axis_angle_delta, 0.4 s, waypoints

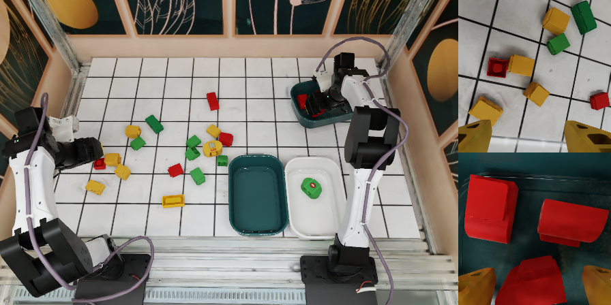R 530 -315 36, 34 14 -93, 35 -94 -1, 64. L 265 373 170, 46 -13 -88, 21 -94 25, 53. Camera -163 -23 964, 48 2 -88, 1 -100 -1

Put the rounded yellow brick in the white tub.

right position: -1.4 0.3 8.1; rotation: 0.09 -0.19 0.98 7.5
left position: 0.0 0.1 0.0; rotation: 0.76 0.53 0.37 0.3; gripper: 5.4
